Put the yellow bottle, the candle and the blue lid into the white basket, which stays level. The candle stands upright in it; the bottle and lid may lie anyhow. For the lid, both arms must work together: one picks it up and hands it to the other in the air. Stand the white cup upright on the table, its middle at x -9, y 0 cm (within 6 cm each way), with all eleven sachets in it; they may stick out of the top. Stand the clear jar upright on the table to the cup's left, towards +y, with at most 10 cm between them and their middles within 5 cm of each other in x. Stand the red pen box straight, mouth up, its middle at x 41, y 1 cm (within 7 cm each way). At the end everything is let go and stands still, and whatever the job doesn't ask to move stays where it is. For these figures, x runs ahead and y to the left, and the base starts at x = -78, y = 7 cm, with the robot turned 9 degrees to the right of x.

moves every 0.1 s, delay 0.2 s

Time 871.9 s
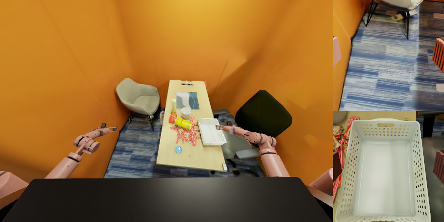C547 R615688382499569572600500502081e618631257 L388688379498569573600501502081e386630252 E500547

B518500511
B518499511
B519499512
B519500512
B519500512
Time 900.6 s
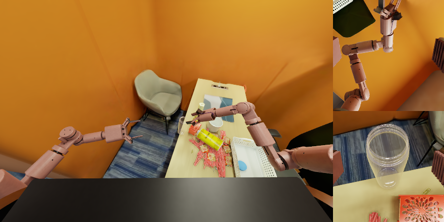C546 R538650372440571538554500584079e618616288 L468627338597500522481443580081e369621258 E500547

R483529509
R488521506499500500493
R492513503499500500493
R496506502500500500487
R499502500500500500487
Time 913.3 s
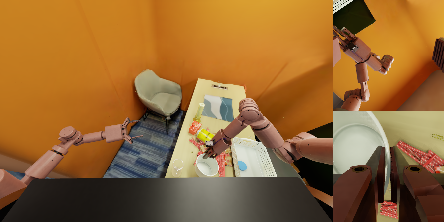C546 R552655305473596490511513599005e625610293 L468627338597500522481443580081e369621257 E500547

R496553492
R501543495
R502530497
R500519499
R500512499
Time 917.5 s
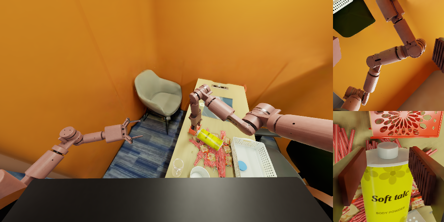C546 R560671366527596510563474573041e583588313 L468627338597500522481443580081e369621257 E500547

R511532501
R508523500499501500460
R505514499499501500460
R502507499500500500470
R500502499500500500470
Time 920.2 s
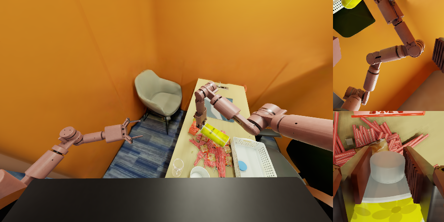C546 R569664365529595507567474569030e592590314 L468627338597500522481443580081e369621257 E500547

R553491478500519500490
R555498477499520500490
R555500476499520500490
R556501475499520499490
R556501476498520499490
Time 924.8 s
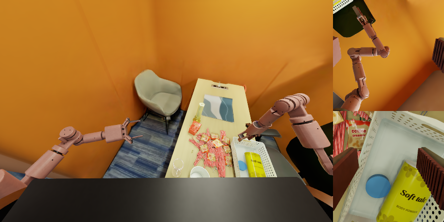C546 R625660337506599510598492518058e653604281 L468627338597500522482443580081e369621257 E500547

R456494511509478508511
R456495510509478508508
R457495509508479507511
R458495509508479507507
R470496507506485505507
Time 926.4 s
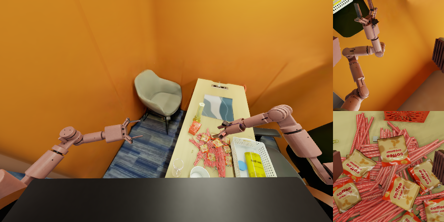C546 R581659349460587530560500580080e648610275 L468627338597500522482443580081e369621257 E500547

R478515509504493508500
R487509505502496505500
R494505503
R498501501
hold
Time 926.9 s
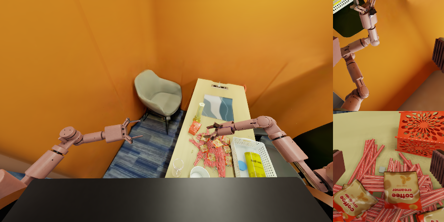C546 R569667354444577530548501588077e642615271 L468627338597500522482443580081e369621257 E500547

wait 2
R503504500
R506508501
R512517501500500499500
R517524502500500498500
R518526502
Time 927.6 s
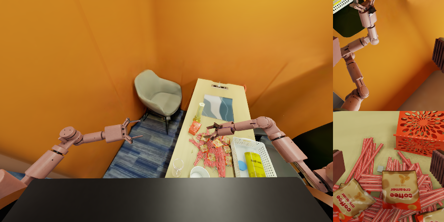C546 R571670355444577530548500588077e642615271 L468627338597500522482443580081e369621257 E500547

R517526502499501498500
R512519501
R507511500
R504505500
hold
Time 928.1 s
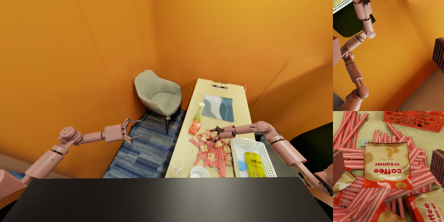C546 R579681356446579530548499588077e642615269 L468627338597500522482443580081e369621257 E500547

hold
hold
R499506500
R498510500
R496518501
R495525502
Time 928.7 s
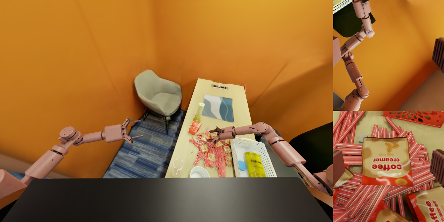C546 R579684356446579530548499587077e641616268 L468627338597500522482443580081e369621257 E500547

R495519501499500501493
R496512501499500501493
R499506501500500500488
R500501500500500500491
R500500500500500500488
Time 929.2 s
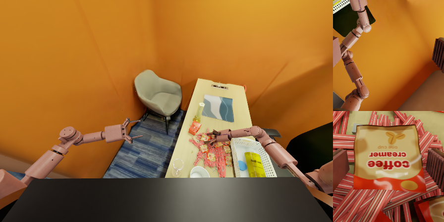C546 R577693357446579530548500588070e636618269 L468627338597500522482443580081e369621257 E500547

R500501500500500500492
R500501500500500500495
R500500500500500500495
R500499500500500500495
R500499500500500500505
R500497500
R500495500
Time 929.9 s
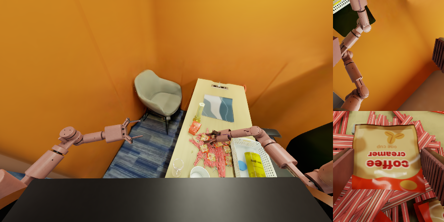C546 R577693357446579530548500588060e636618269 L468627338597500522482443580081e369621257 E500547

R500492500
R500490500
R500483501
R500476500
R501480500
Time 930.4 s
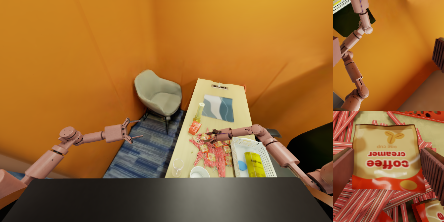C546 R577688357446578530548500588060e638617269 L468627338597500522482443580081e369621257 E500547

R501488501
R500495501
hold
hold
hold
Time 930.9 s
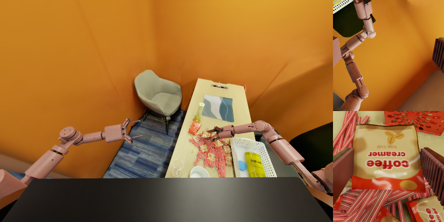C546 R577681357446579530548500588060e641615270 L468627338597500522482443580081e369621257 E500547

R500493499
R500486499
R497473492499499497500
R494462485499498495500
R487468470498495492500
R481478454496494488500
R478488448496494486500
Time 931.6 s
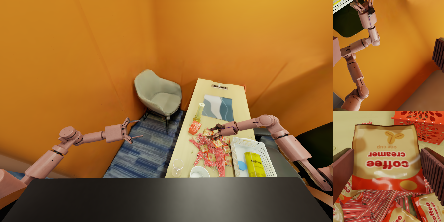C546 R574668351449582526546500589060e644613272 L468627338597500522482443580081e369621257 E500547

R476497445496493486500
R473500443495492486500
R473500443495493486500
R472499444495493486500
R471499443495492486500
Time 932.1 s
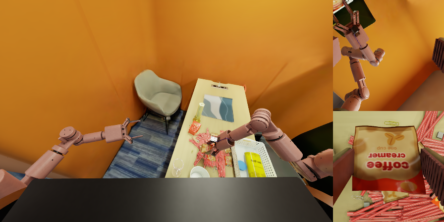C546 R563664320472595512535498594060e634614280 L468627338597500522482443580081e369621257 E500547

R472500446495492488500
R474502448495493489500
R481514463497496492500
R487526477498497495500
R495532488498498497500
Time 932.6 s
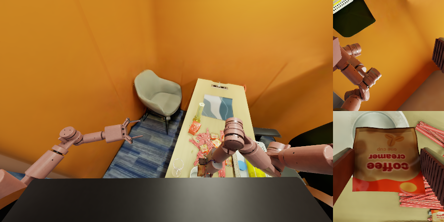C546 R551666291496600501523500597060e607618283 L468627338597500522481443580081e369621257 E500547

R499533496
R502526498
R502518499
R501509500500500500514
R501503499500500500510
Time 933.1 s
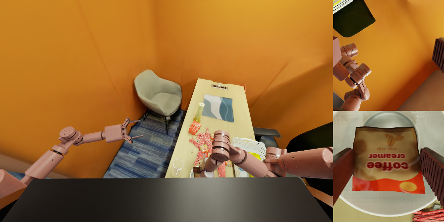C546 R548681286500600499522501598060e607620277 L468627338597500522481443580081e369621257 E500547

R500501500500500500507
hold
hold
hold
hold
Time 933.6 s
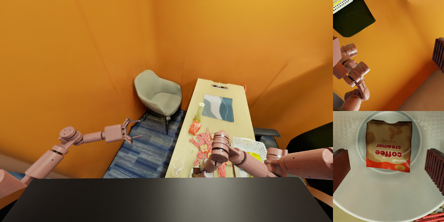C546 R548683286500600499522501598070e608621276 L468627338597500522481443580081e369621257 E500547

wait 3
R500494500
R499487499
R499474501
R499463502501501500500
R500468507505508501500
R502477511507514501500
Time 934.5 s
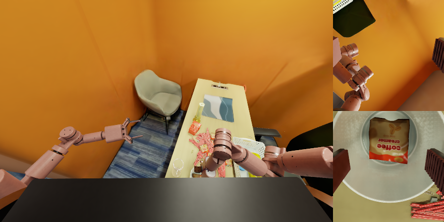C546 R549674286501600499522501598070e605620278 L468627338597500522482443580081e369621257 E500547

R505489513509518501500
R505498516511521502500
R507502514510521502500
R508504514510521501500
R508504515511521501500
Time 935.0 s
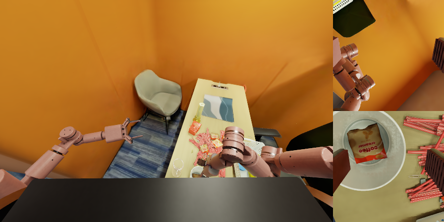C546 R551666294501599516552486584070e602620277 L468627338597500522481443580081e369621257 E500547

R507503515511521501500
R507504514510521501500
R507504514510521502500
R507504514511522501500
R507504514511522501500
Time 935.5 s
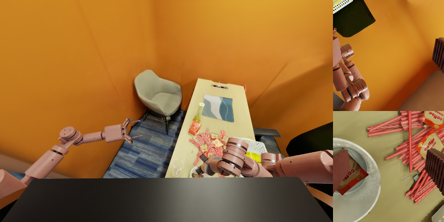C546 R555668303509593535582473550070e602622270 L468627338597500522481443580081e369621257 E500547

R507504514510521502500
R507504514510521501500
R507504514510521501500
R507504514510521501500
R508504514511521501500
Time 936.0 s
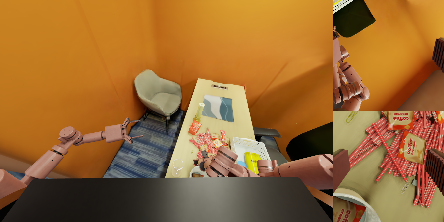C546 R560670311525585547595469505070e597623264 L468627338597500522481443580081e369621257 E500547

R507503514511521501500
R507503514510522501500
R507504514510522502500
R507504514510521501500e476494495
R507503514510521501500e474492498
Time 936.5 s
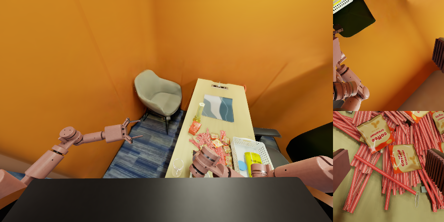C546 R564671320544575549588476459070e587621261 L468627338597500522481443580081e369621257 E500547

R507504513511522502500
R507504514511522501500
R506503514509520501500
R506502514509520501500
R504502510507514501500
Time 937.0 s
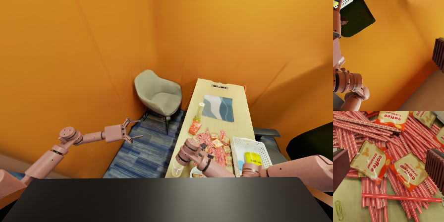C546 R568674328561567542563491422070e574617263 L468627338597500522481443580081e369621257 E500547

R501501506504508501500
R501501502502504500500e498496511
Re502499507
hold
hold
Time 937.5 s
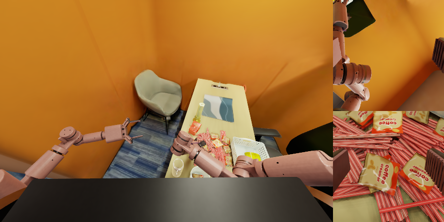C546 R570674331568564535547500412070e567612269 L468627338597500522481443580081e369621257 E500547

hold
R505501503499500501500
R510502505499500503500
R520505510498501506500
R530508514495501508500
R540509519494501510500
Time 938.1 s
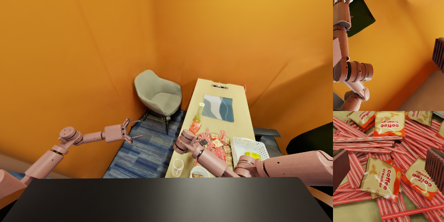C546 R573675334565567535547500412070e572614270 L468627338597500522481443580081e369621257 E500547

R546511522494501512500
R542509520496501510500
R536507516496501508500
R524505510497501506500
R515503507499501503500
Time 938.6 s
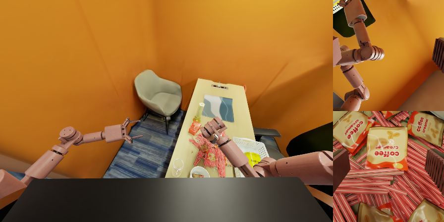C546 R593680343551582525546499411070e591621274 L468627338597500522481443580081e369621257 E500547

R507502503
R502500501
hold
hold
R499500499501501497500
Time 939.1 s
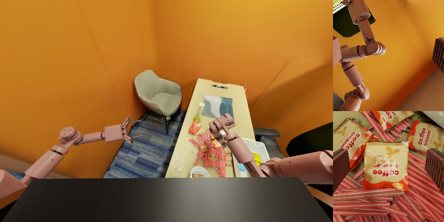C546 R599681346548585523545499411070e595621275 L468627338597500522481443580081e369621257 E500547

R498501499503501493500
R495503499507501486500
R493505498509501480500
R494515499506500484500
R499524501504500490500
R503521501502500495500
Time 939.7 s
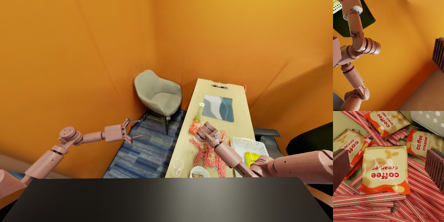C546 R597684345566568530543499410070e587619274 L468627338597500522481443580081e369621257 E500547

R503516501
R502508501500500500489
R500501500500500500489
R499501500500501500485
R500501500500501500491
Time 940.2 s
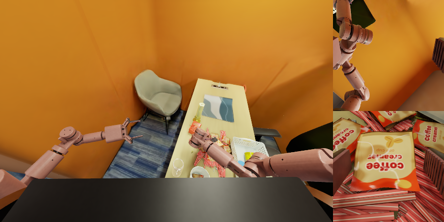C546 R598691346571563533543498410064e582617276 L468627338597500522481443580081e369621257 E500547

R500500500500500500493
R499500500500500500493
R499500500501501501494
R500499500501501501504
R500497500
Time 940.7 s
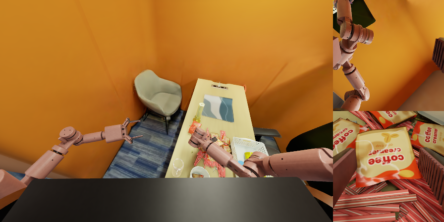C546 R598691346571562532543498410058e581617277 L468627338597500522481443580081e369621257 E500547

R500495500
R500492500
R500490500
R500483500
R500476500
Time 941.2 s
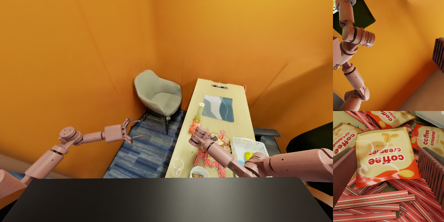C546 R598688346571563532542499409058e582618276 L468627338597500522481443580081e369621257 E500547

R499481501
R500488501
R500495500
hold
hold
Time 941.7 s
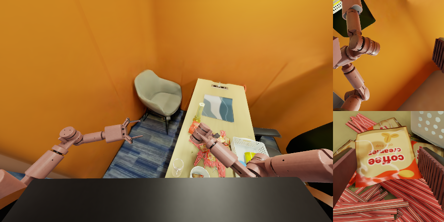C546 R598679346571563532542499409058e584618275 L468627338597500522481443580081e369621257 E500547

hold
R500493500500499500507
R499486500
R494475493497495501500
R488465486493490502500
R481473480491484504500
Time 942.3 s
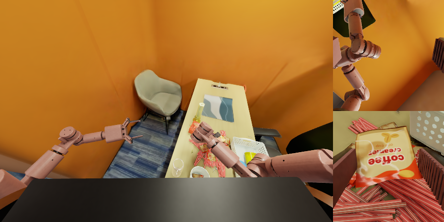C546 R597674346570564533544498410058e586619274 L468627338597500522481443580081e369621257 E500547

R476483475489480505500
R476492472487480505500
R476498472487479505500
R476500472488479505500
R476501472488480505500
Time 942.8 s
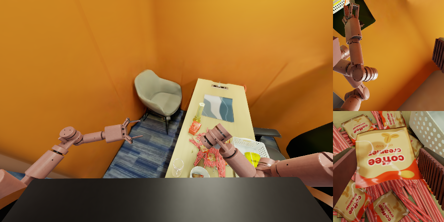C546 R586663333552576538572484433058e592622269 L468627338597500522481443580081e369621257 E500547

R476501471487480505500
R475501471487479505500e500502489
R475501472488479505500e498502489
R475501471487480505500
R476501471487480504500
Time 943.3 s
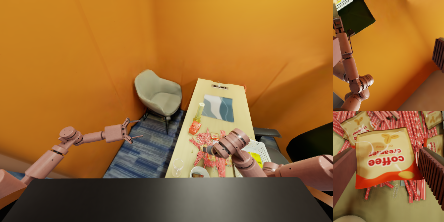C546 R572664316529589534594480473058e596623264 L468627338597500522481443580081e369621257 E500547

R476501472488480505500
R475501472487479505500
R476501471487480505500
R476502471487480505500e490500495
R476504471487480505500e489499495
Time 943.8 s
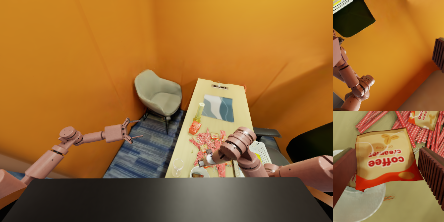C546 R558664299510598517598487517058e595623263 L468627338597500522481443580081e369621257 E500547

R481516477490485504500
R487527485493489502500
R494532491496494501500
R500534497
R502526498
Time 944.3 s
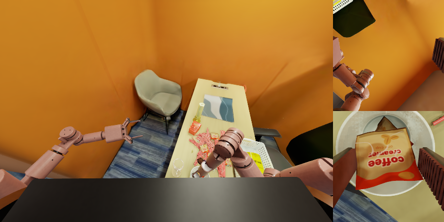C546 R548673288500600500589500546058e594623260 L468627338597500522481443580081e369621257 E500547

R502518498
R501509499500500499514
R500502499500500499510
R499500500500500500506
hold
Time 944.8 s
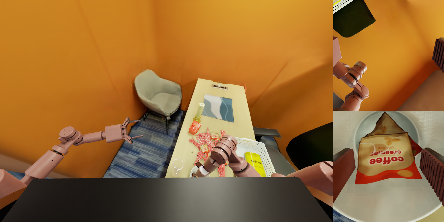C546 R548683287500600500588500547065e598624255 L468627338597500522481443580081e369621257 E500547

hold
hold
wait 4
R500494500
R500488500
R500474502
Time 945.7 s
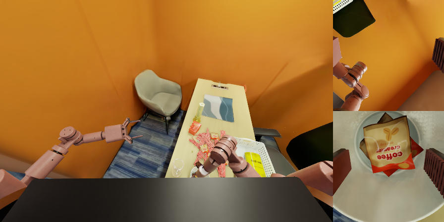C546 R548682287501600500588500547068e597624256 L468627338597500522481443580081e369621257 E500547

R500462504501501501500
R503464517505504503500
R508470527508507503500
R515481541512511504500
R519489553515514506500
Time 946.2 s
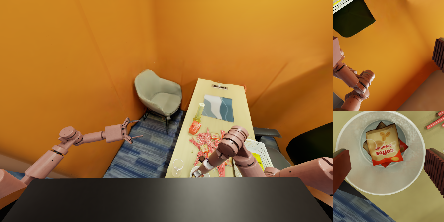C546 R550667291498600504590500543068e594623262 L468627338597500522482443580081e369621257 E500547

R521493547514513505500
R518495541512511504500
R512497527508507503500
R508498515504504502500
R504500507502502501500
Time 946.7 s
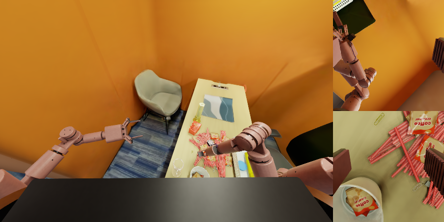C546 R558661315493595529597501522068e602624264 L468627338597500522482443580081e369621257 E500547

hold
Re503500504
Re503499505
hold
hold
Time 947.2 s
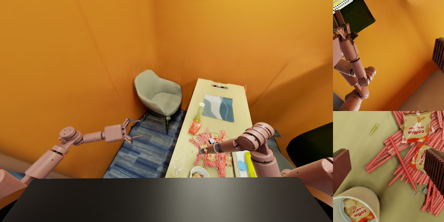C546 R560661318492594532598502519068e605625263 L468627338597500522482443580081e369621257 E500547

hold
R503505504501500500500
R506510508502500500500
R513523517505500500500
R519533525508500501500
R523537524507500500500
R523538525507500500500
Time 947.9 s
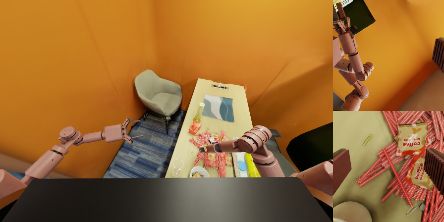C546 R563667325491592539598501520068e612625259 L468627338597500522482443580081e369621257 E500547

R516527517505501500500
R511516508503501500500
R504507504e509498500
R502503499
hold
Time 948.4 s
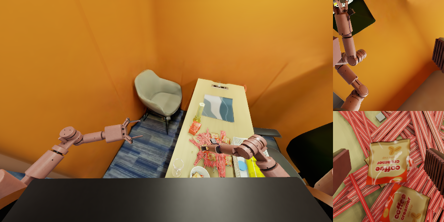C546 R571681335490587548598500519068e624623251 L468627338597500522482443580081e369621257 E500547

hold
hold
R499505501496500500500
R499509502493500499500
R498518506490500498500
R497527506487500497500
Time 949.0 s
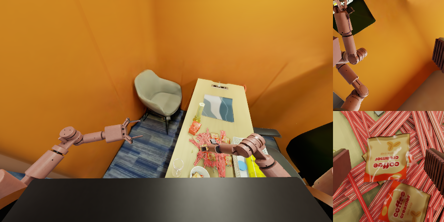C546 R571683335491589544598500519068e624623254 L468627338597500522482443580081e369621257 E500547

R497521505493500499494
R498513504498500500494
R500507500499500500489
R499501500500500500492
R500501500500500500488
